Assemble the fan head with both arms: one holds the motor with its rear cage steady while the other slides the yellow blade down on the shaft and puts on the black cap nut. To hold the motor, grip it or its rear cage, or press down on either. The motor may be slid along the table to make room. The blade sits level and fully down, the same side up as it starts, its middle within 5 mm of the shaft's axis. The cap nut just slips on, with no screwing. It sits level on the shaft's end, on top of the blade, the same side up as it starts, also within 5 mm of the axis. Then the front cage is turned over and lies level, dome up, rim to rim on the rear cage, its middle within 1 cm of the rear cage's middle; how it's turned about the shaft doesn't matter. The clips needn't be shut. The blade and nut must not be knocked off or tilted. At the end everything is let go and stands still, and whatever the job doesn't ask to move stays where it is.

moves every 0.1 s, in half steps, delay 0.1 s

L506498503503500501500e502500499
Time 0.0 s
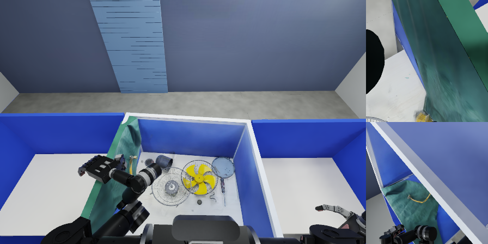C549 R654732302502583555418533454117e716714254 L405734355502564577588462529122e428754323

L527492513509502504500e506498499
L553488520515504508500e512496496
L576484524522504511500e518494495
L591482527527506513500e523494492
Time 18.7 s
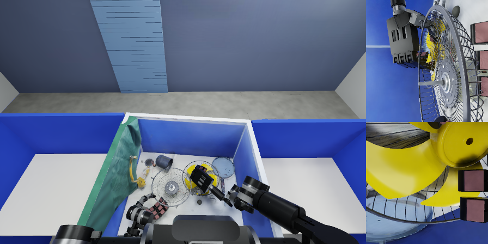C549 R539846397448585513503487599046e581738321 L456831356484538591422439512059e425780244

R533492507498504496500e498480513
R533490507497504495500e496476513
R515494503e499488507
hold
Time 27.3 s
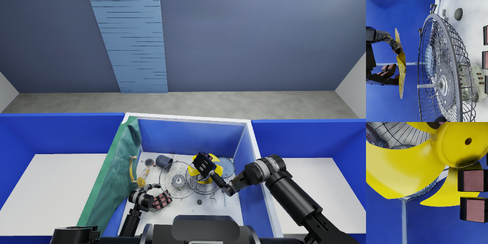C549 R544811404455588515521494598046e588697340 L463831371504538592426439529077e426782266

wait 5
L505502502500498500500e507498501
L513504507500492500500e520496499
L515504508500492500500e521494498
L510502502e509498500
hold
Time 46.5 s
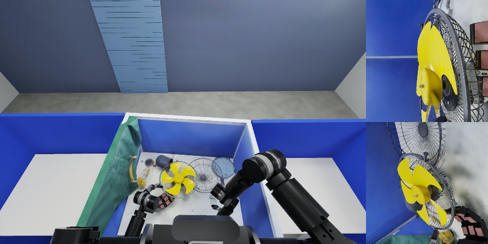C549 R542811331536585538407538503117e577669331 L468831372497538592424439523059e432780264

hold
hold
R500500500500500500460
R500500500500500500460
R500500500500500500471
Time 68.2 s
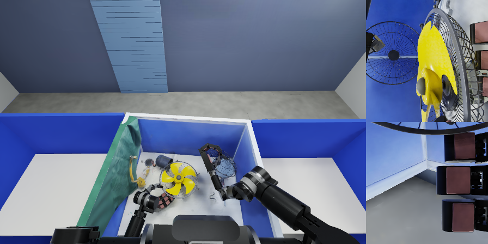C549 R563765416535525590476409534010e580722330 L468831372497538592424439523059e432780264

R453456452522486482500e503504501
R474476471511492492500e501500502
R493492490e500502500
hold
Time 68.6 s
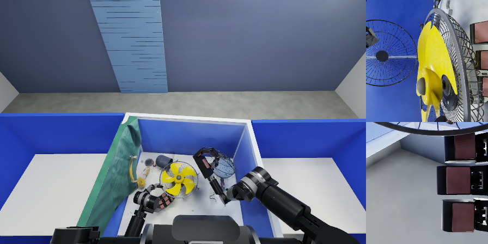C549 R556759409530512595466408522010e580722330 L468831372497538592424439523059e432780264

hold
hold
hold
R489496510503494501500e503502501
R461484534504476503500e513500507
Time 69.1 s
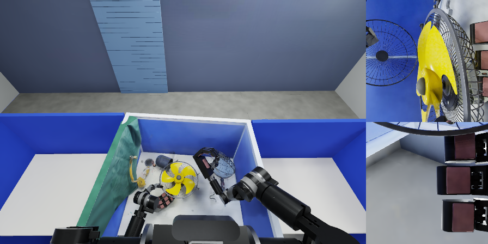C549 R555758410528511595466408521010e581722331 L468831372497538592424439523059e432780264

R430470557504458500500e524494517
R408458566505446493500e533492521
R397458558503440485500e537490524
R403466544501444477500e539490523
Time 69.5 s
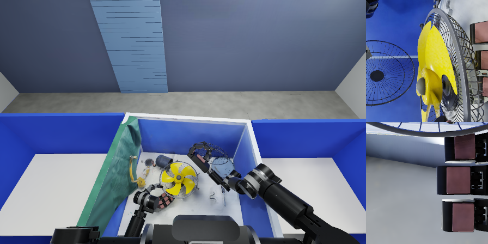C549 R535751423488510599457410504010e587721334 L468831372497538592424439523059e432780264

R418482529500452470500e537490519
R444492518501466472500e531494516
R471496509502482483500e521498509
R491498505503494494500e508502503
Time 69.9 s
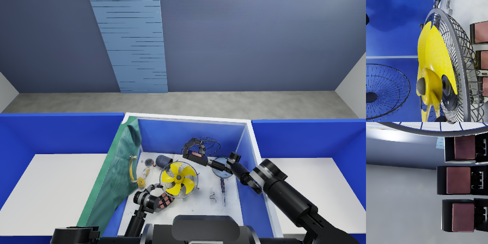C549 R522749428464515592442419491010e593719337 L468831372497538592424439523059e432780264

hold
hold
hold
hold
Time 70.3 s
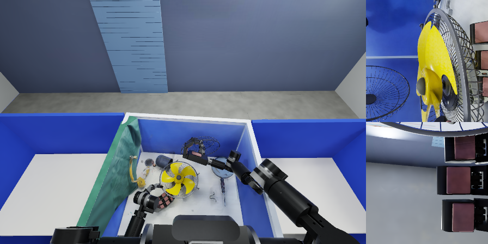C549 R522749428464514592442420490010e594720337 L468831372497538592424439523059e432780264

L500500500500500500524
L500500500500500500524
L500500500500500500506
hold
hold
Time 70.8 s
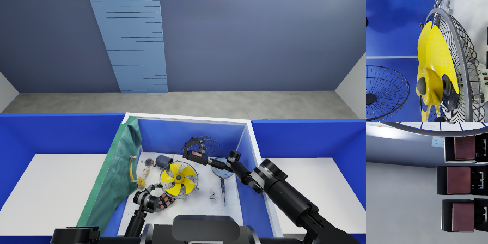C549 R522749428464514592442420490010e594720337 L468831372497538592424439523081e432781264

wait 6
L493504495e500500496
L481508485500498500500e498502483
L478510484e496502479
L488506490e497500490
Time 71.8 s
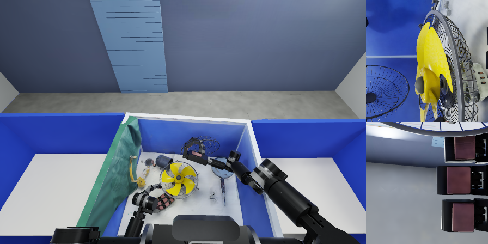C549 R522749428464514592442420490010e594720337 L465832370497538592424439522081e431781262

L496502497
hold
hold
hold
L511502517500508500500e498500526
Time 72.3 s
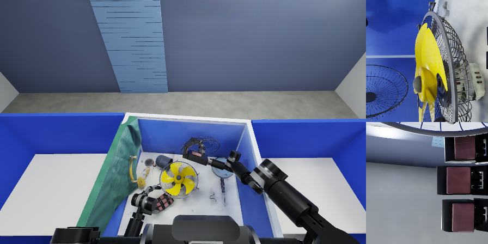C549 R522749428464514592442420490010e594720337 L464832370496538592424439522081e430781265

L532504553501528502500e486498586
L537498580501540502500e476492627
L522492568501530502500e480488605
L505488536503512501500e493492547
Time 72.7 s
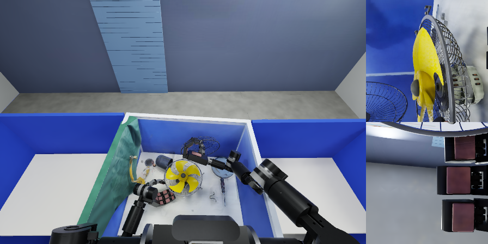C549 R522749428464514592442420490010e594720337 L471833382518538591432438539082e428780278

L499496507
hold
hold
hold
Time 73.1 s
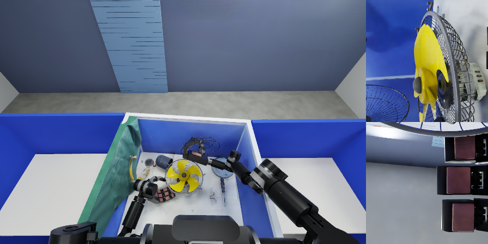C549 R522749428464514592442420490010e594720337 L471832383519538591432438540082e428779283

L516500505e505496509
L556500521499506498500e514486531
L595500536498512496500e524474560
L610498542499512498500e528464571
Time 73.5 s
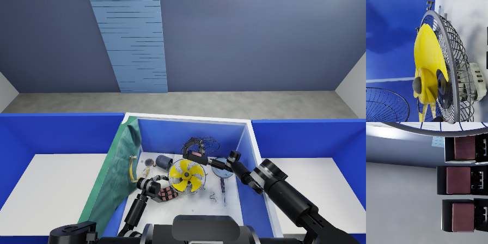C549 R522749428464514592442420490010e594720337 L482833387523538590433440543082e430776289

L604494540500510500500e527460569
L581498530501508502500e525462557
L546498519501506502500e516476535
L517498507e506490515
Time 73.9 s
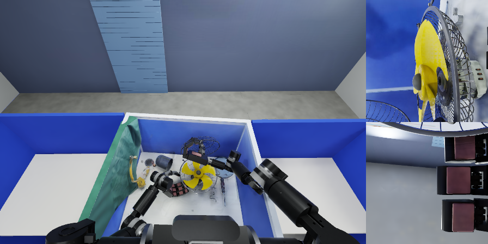C549 R522749428464514592442420490010e594720337 L500833394528538588436439547082e435770300

hold
hold
hold
hold
L508500507501500497500e499496507
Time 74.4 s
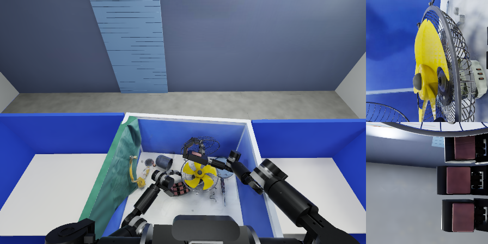C549 R522749428464514592442420490010e594720337 L500832394528538588436439547082e435768303

L526498525501498493500e502484526
L540496542501494488500e504470543
L538496552500490487500e506462551
L524496551499488489500e506464546
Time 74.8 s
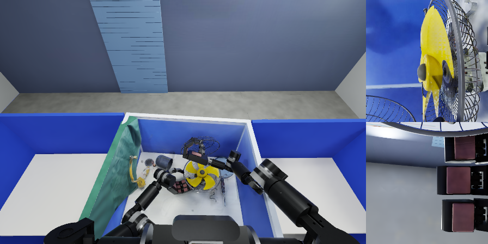C549 R522749428464514592442420490010e594720337 L508832402527536589429445544082e436764309

L511496535502492495500e504476529
L503498514e501490511
hold
hold
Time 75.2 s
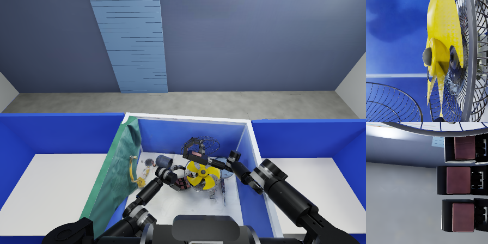C549 R522749428464514592442420490010e594720337 L509832406525535590426446541082e436760313

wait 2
L497500499e499502498
L490500494499500503500e494510492
L477500487498500505500e487518484
L466498482499498507500e482528473
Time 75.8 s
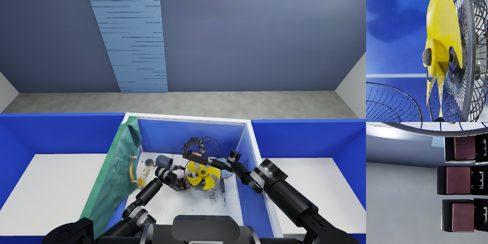C549 R522749428464514592442420490010e594720337 L507831405524536590427445541082e435762311

L454496477499498507500e477534465
L446496470500498509500e475538457
L434494464500494513500e472540451
L428492456498494514500e470540446
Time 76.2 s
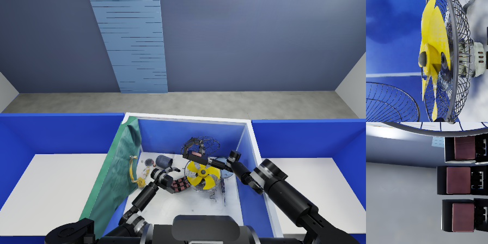C549 R522749428464514592442420490010e594720337 L494830399518538591431439539082e430770302

L423488452500494513500e468538442
L419484448500492513500e469536440
L419484445500490513500e470530441
L424482445500490513500e470526443
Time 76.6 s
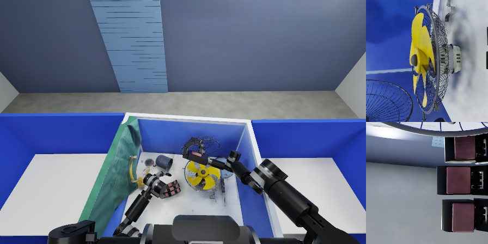C549 R522749428464514592442420490010e594720337 L477826388508539592435432535082e423777291

L430482448499492512500e476520449
L443484455500492509500e481516458
L457488466498494505500e485510467
L475494479499496503500e491506482
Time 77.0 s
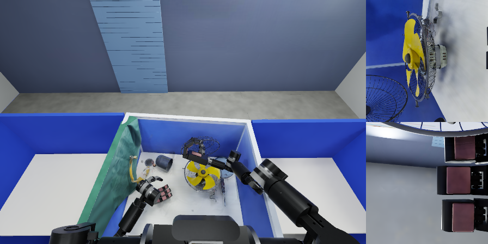C549 R522749428464514592442420490010e594720337 L464822378500540592439428532081e419781282

L492498493e495502491
hold
hold
hold
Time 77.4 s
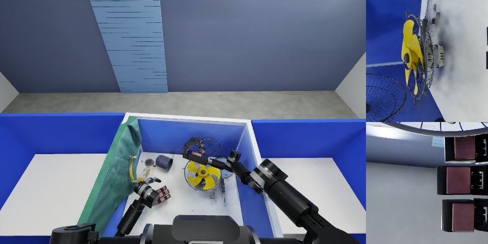C549 R522749428464514592442420490010e594721337 L463822377499540592438428531081e418781280

hold
R502502504500506500500e496500497
R507510514504516500500e494514492
R515520524506524499500e496534484
R516532521505528497500e495536482
R509532513503526496500e496532484
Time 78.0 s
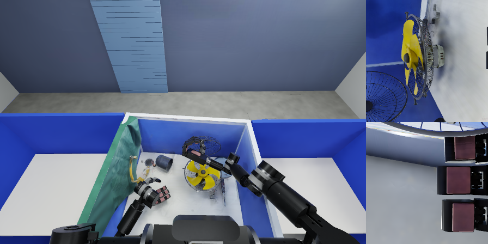C549 R525753433481510598439421497010e593725335 L463822377499540592438428531081e418781280

R505524506499516498500e494520489
R502510504e500510496
hold
hold
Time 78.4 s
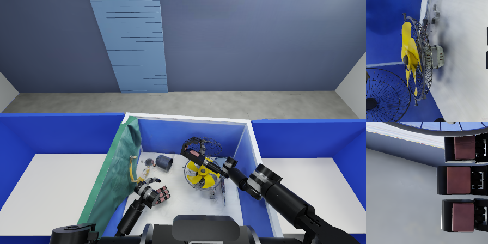C549 R526756433488511599439421501010e592728333 L463822377499540592438428531081e418781280

hold
hold
R503500489499502507500e491500496
R513504464498508522500e470502486
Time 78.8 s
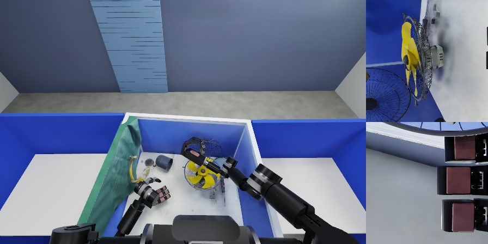C549 R526756433488510599440420501010e590729332 L463822377499540592438428531081e418781280

R525514435495516534500e450502474
R535522416494522537500e443502469
R534522414493524531500e449498470
R525518440494516519500e465496480
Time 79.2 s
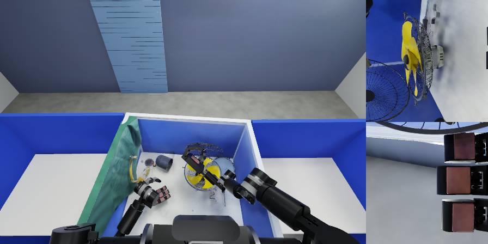C549 R534759416501511599463408511010e582729328 L463822377499540592438428531082e418781280

R509508477497506508500e486500491
R500502496
hold
hold
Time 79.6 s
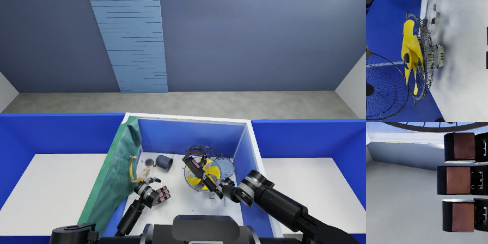C549 R535760413503513599467407513010e579729326 L463822377499540592438428531082e418781280

hold
R500500500500500500540
R500500500500500500540
R500500500500500500540
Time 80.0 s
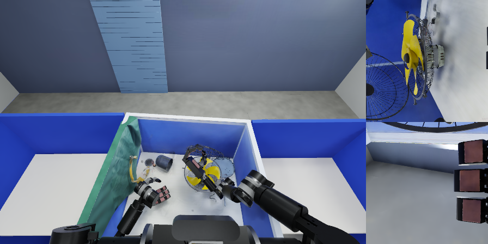C549 R535760413503513599467407513051e579729326 L463822377499540592438428531082e418781280

R500500500500500500540
R500500500500500500540
R500500500500500500530
R500500500500500500512
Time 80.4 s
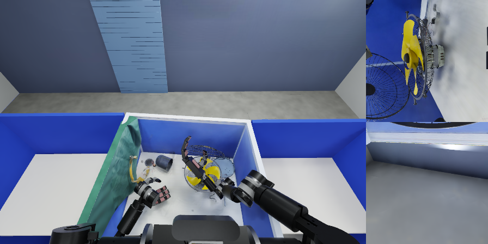C549 R535760413503513599467407513115e579729326 L463822377499540592438428531082e418781280

hold
hold
hold
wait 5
R501498502498494501500e501492506
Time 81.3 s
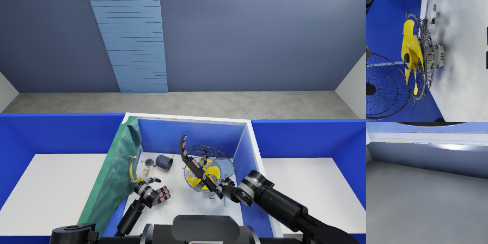C549 R535760413503513599467407513117e580728326 L463822377499540592438428531082e418781280

R500494504496480505500e508478516
R499490507489466506500e515462528
R500490504483456507500e520448535
R503490496479454507500e522446534
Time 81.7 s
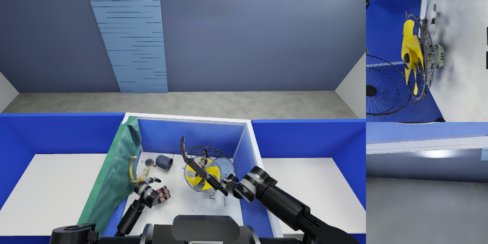C549 R534759413477521595469406514117e582722330 L463822377499540592438428531082e418781280

R504496491478462505500e518452527
R503496494486478503500e513470516
R504498498496494500500e505488506
hold
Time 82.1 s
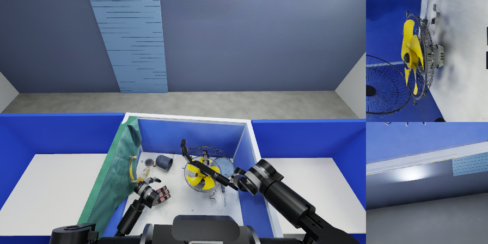C549 R534759412459531586468407519117e585715335 L463822377499540592438428531082e418781280

hold
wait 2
R499496498e500496500
R499492498e498492501
R501492497e498492501
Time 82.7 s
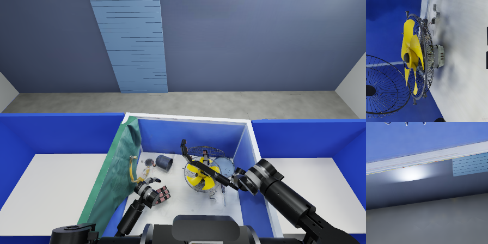C549 R534758412460531586468407519117e585714335 L463822377499540592438428531082e418781280

Re500496500
hold
hold
hold
